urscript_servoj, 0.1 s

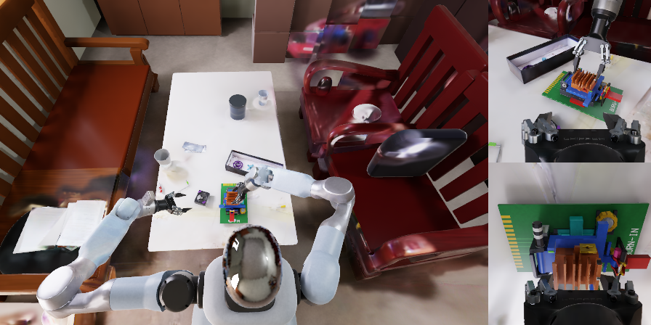R joints 28 63 -81 84 -122 28 33, 493 55 100, 2 50 -86, -100 2 -1, 70. L joints 131 -2 -81 -104 -57 5 46, 424 272 211, 36 -71 -60, -89 -45 0, 78. Camera -90 32 1383, 53 -3 -85, -3 -100 2
servoj([0.4933, 1.0948, -1.4213, 1.4698, -2.1222, 0.4969, 0.5768]) # right
rq_move(83) # right
servoj([2.2798, -0.0341, -1.4157, -1.8132, -0.9974, 0.0854, 0.7947]) # left
rq_move(63) # left

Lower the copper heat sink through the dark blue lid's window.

servoj([0.4901, 1.0983, -1.4254, 1.4658, -2.1206, 0.4942, 0.5729]) # right
rq_move(182) # right
